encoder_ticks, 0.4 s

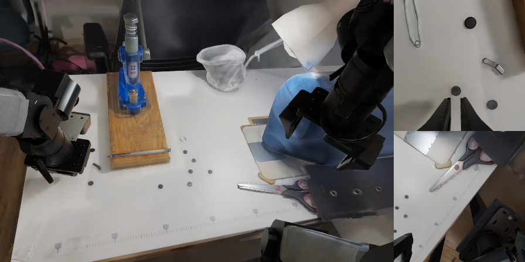R joints -25 61 69 -91 4 29, 136 -306 227, 8 -11 -99, -81 -58 1, 89. L joints -23 94 47 -27 -1 -4, 297 112 39, 28 -8 -96, -32 -95 -1, 8. Camera -78 7 563, 62 -27 -74, -25 -96 14
1766,2743,2828,1014,2095,2381,89,1789,3118,2586,1746,2032,2008,8

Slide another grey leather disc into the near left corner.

1766,2743,2829,1014,2095,2381,90,1796,3206,2629,1790,2032,2014,8
